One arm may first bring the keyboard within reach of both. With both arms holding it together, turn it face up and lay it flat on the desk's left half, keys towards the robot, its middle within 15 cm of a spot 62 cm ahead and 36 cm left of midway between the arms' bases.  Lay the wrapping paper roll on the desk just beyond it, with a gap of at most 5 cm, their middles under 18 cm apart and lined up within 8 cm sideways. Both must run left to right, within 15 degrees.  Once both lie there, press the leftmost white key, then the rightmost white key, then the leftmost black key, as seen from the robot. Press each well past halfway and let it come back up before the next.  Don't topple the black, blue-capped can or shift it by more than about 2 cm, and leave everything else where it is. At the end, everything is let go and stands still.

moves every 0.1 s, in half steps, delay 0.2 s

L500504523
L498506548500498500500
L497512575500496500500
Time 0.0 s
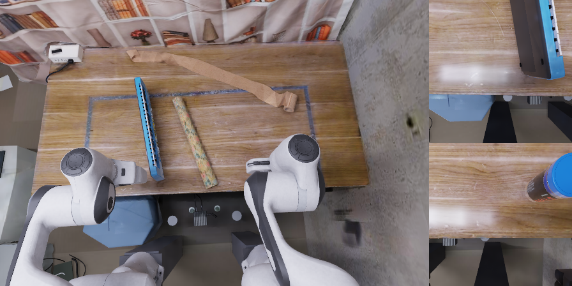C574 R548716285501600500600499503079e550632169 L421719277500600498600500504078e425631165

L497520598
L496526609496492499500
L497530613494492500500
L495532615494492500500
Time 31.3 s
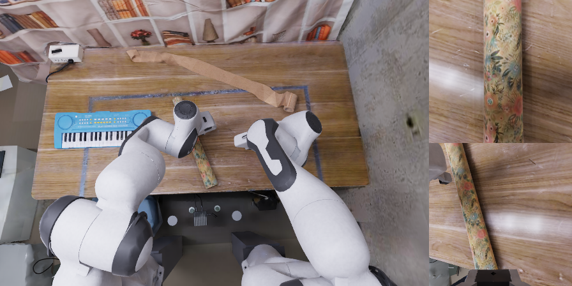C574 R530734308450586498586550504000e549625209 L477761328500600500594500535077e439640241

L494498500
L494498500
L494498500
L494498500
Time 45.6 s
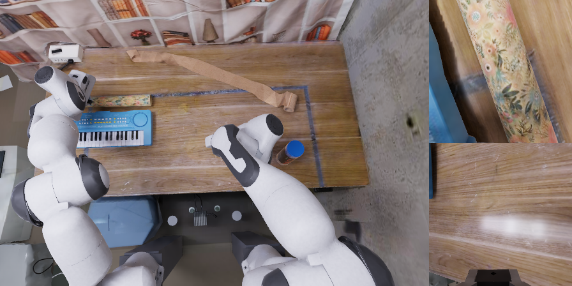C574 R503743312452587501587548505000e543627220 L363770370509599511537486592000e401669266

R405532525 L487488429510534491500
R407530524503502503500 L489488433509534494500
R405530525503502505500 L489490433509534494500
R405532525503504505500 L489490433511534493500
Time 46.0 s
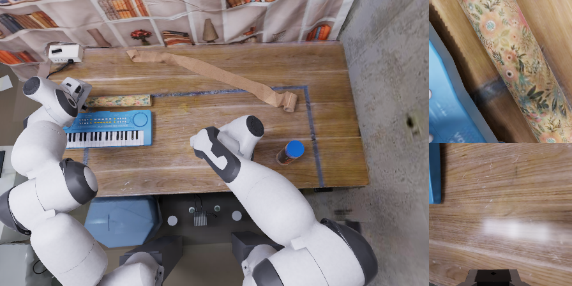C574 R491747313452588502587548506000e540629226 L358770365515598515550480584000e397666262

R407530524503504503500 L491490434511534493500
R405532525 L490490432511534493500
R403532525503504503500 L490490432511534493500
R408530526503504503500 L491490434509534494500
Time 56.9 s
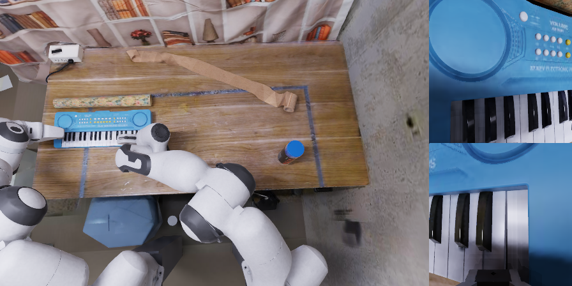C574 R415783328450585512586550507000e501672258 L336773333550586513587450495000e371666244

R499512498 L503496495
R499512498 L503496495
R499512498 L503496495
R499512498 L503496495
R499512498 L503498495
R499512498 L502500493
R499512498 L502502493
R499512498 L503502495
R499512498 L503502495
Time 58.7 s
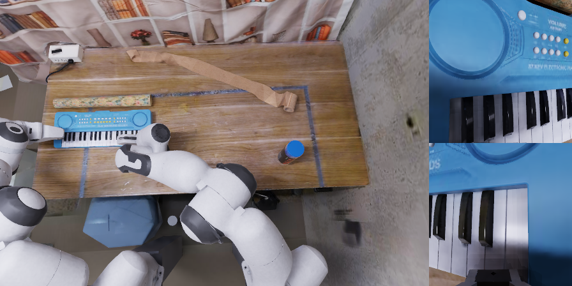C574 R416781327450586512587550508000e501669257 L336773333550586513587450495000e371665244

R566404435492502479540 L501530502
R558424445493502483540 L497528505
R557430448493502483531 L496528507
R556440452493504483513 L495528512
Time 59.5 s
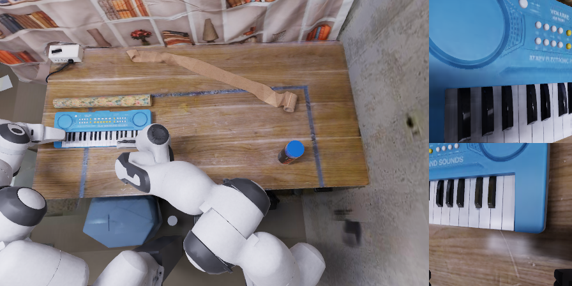C574 R424764318458590510591541508078e505652244 L337775331551585511586449496000e371666244

R541460467495504489500 L493530514
R539464469495504489500 L491528515
R536470472496504491500 L491530515
R533474475496506491500 L491534515
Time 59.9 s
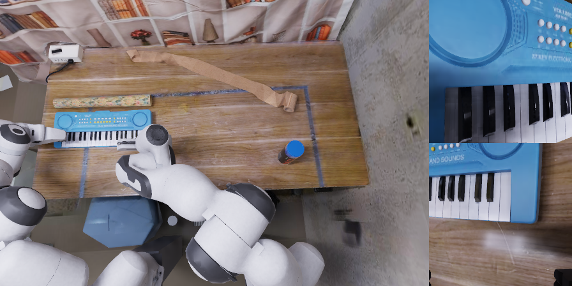C574 R426760316460591510592539509078e506649241 L338775331551585511586449496000e371666244

R531478477496506491500 L491536515
R529480478494504491500 L492538517
R527482478494504493500 L492536517505502503500
R528480480496504493500 L492532517505502503500
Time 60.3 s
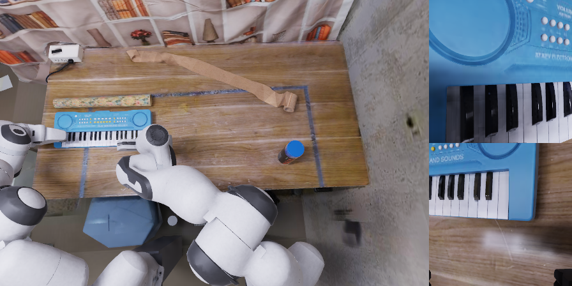C574 R427759316461592510592538508078e507648240 L338777331551585511586449497000e371666244

R528480480496504493500 L492528517505502503500
R528480480496504493500 L492524517505502503500
R528480480496504493500 L492524517505502503500
R528480480496504493500 L492522517505504503500
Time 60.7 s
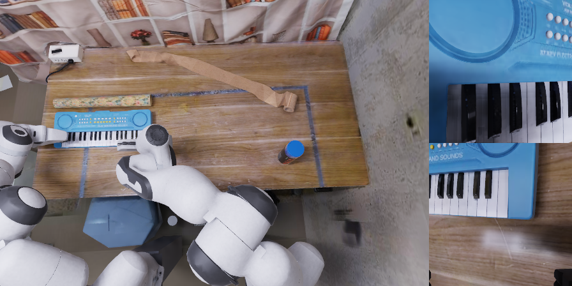C574 R427760315461592509592538508078e507647240 L338778331551585512586449497000e370667245

R528480480496504493500 L494518516505504503500
R524480481497506495500 L494516516505504503500
R517482485497504497500 L494514516505504503500
R510488491 L494514516
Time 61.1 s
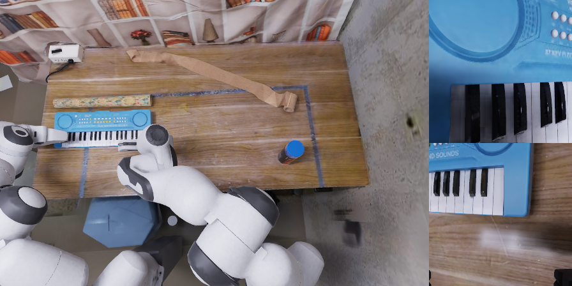C574 R429759314463593509593536507078e508646239 L337779331551585512586449497000e370668245

R505494497 L494514516
R502500499 L494514516
L494514516
L494514516
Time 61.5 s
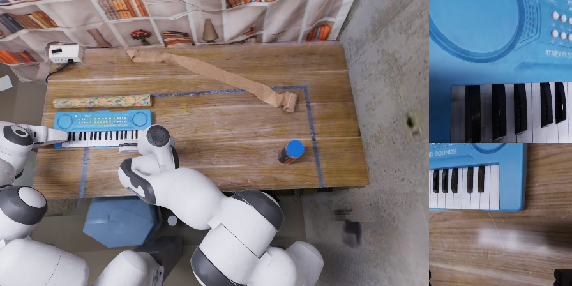C574 R430757313464593508593536507078e509644238 L337779331550586512586450496000e370668245

L495512514
L494508510
L496504507
L495502505
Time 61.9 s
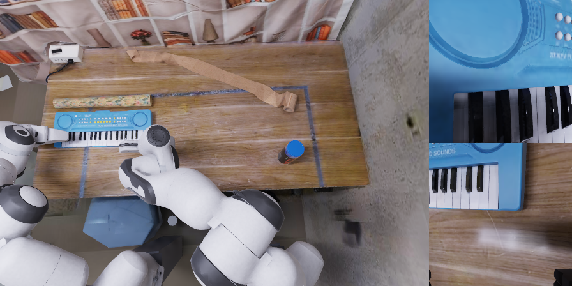C574 R430757313464593508593536507078e509644238 L337780332550586513587450495000e370669245

L495502505
L495502505
L495502505
L495502505
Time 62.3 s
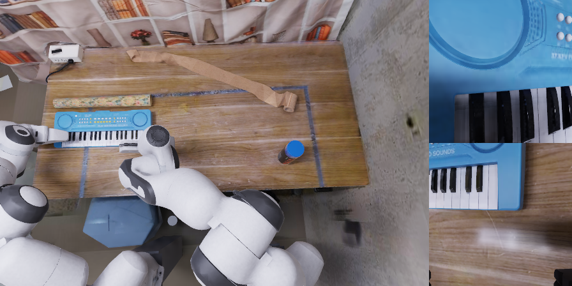C574 R430757313464593508593535506078e509644238 L337780332550586513587450494000e370669246

L495502505
L497504505
L499504502
hold
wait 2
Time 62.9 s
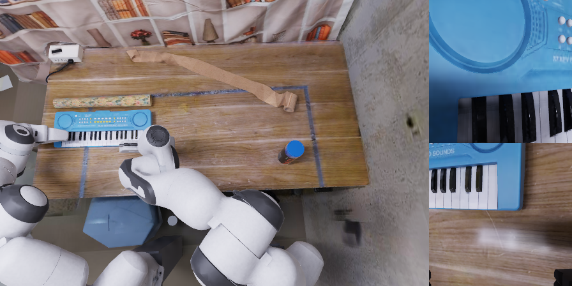C574 R430757313464593508593535506078e509644238 L337780333550586513587451494000e370669246

L500504500
L500506500
L500506500
L500506500
L500506500
L500506500
L500506500
L500506500
L500506500
L499506498
L499506498
L499506498
L499506498
L499506498
L499506498
L504490493
L507474486
L515448471497500505500
L521420455496498509500
L531388436494498516540
L540364417491496521540
L539384419491496519540
L543380410489494520540
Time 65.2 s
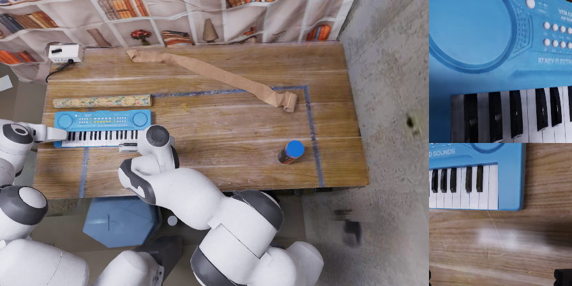C574 R430757313464593508593535506078e509644238 L337773331547587513588454493037e373663243

L547382405489494521529
L541410419490492517511
L534436433491492513500
L527462447492494508500
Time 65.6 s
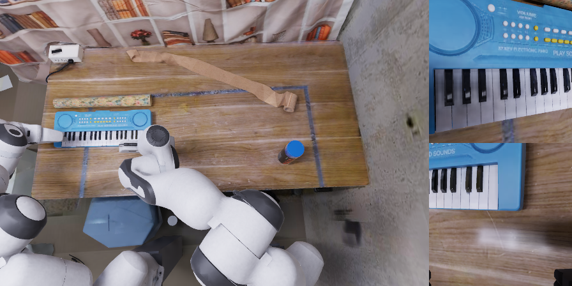C574 R430757313464593508593535506078e509644238 L341758325540591512592461494079e381650238

L520482458493494506500
L518488464493494506500
L516488467493494506500
L515484469495494505500
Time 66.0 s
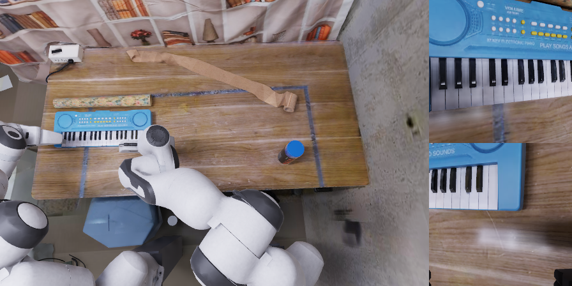C574 R430757313464593508593535506078e509644238 L342755322538592511592462495077e384646235

L515482471495494505500
L515482469495494503500
L515482469495494503500
L515482469495494503500
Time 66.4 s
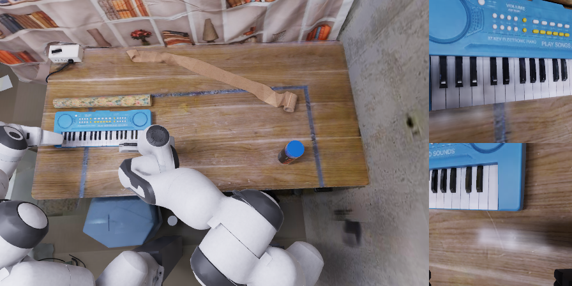C574 R430757313464593508593535506078e509645238 L342756322538592511593463495077e384646235

L515482471495494503500
L515482471495494503500
L515482471495494503500
L515482471495494503500
L515482471495494503500
L515482471495496503500
L514482474497496503500
L511486480
L509492485
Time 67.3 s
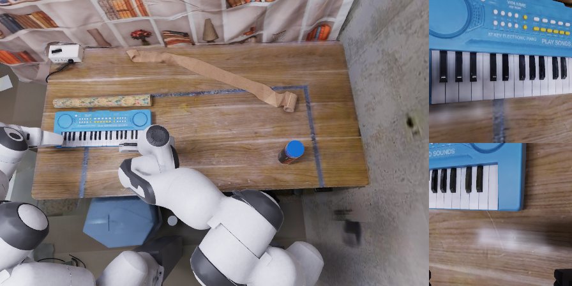C574 R430757313464593508593535506078e509645238 L343755320537592510593463497077e385645234

L508496490
L508500492
L508500492
L507498494
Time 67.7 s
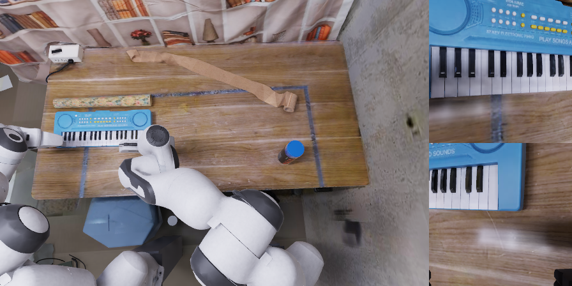C574 R430757313464593508593535506078e509645238 L343754319536593510593464498077e387643233

L505496495
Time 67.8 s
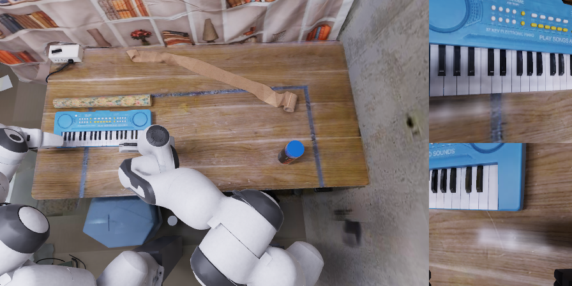C574 R430757313464593508593535506078e509645238 L343754318536593510593464498077e387643233

done
